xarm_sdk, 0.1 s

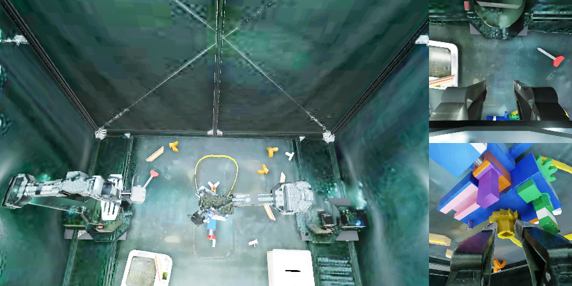R 64 -19 82, 25 -24 -94, 67 74 -1, 18. L 2 337 277, 1 -8 -100, 100 2 1, 33. Camera -226 20 1231, 44 -2 -90, 1 -100 2
right.set_servo_cartesian([64.0, -18.8, 81.9, -179.6, 20.2, 138.2])
right.set_gripper_position(293)
left.set_servo_cartesian([2.3, 336.7, 277.2, 179.7, 4.8, 90.9])
left.set_gripper_position(544)

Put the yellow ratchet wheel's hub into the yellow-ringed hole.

right.set_servo_cartesian([64.0, -18.8, 81.9, -179.9, 19.9, 138.1])
right.set_gripper_position(528)
left.set_servo_cartesian([2.3, 336.8, 277.0, 179.7, 4.8, 90.9])
left.set_gripper_position(553)
